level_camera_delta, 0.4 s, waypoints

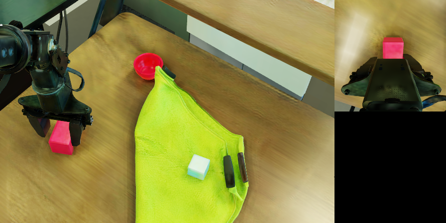R -151 524 362, -1 100 -1, 98 1 -18, 39. Camera 555, 0 80 60, 100 0 0

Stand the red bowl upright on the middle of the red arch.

R500480500500502500512
